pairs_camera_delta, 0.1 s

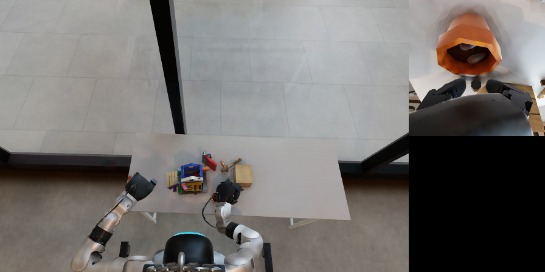R 136 250 1106, 60 18 78, -30 -85 43, 30, tips -21 68 129, -22 104 124, -51 43 53. L -234 200 946, -13 20 97, 81 -54 22, 0, tips 18 80 120, 12 81 120, 47 33 51. Camera 1110, 2 -45 -89

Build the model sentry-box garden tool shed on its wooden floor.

R: position x=+0 y=+2 z=+1 rotation rx=-0.6 ry=+0.0 rz=+0.2 grip=+6 thumb thumb_x=+0 thumb_y=+1 thumb_z=+0 | L: position x=+0 y=+0 z=+0 thumb thumb_x=+0 thumb_y=+0 thumb_z=+0 index index_x=+0 index_y=+0 index_z=+0
